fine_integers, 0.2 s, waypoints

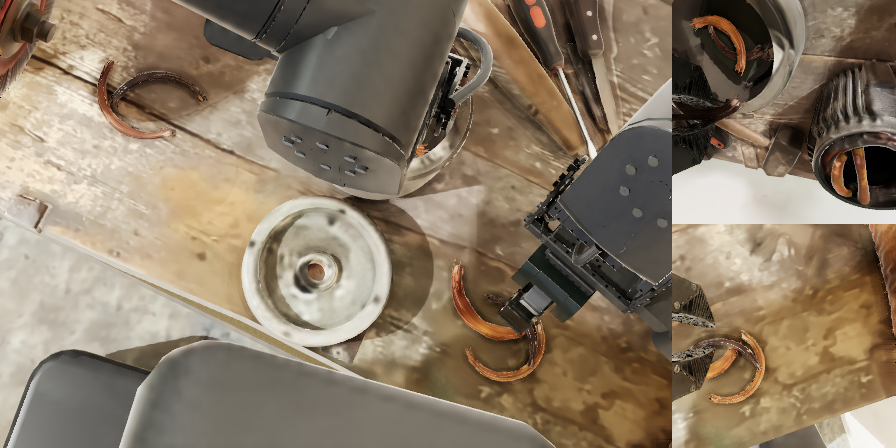R 300 -227 41, -8 -16 -98, -89 46 0, 19. L 467 -44 141, 55 -19 -81, 83 3 56, 14. Camera 121 56 840, 23 -11 -97, 29 -94 17
29983,-22708,4054,15581,-25537,1426,1915,46736,-4378,14081,18318,17838,3662,1383

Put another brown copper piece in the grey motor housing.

29980,-22293,3268,16924,-24724,1532,2029,46546,-4043,11263,18394,17832,3528,0
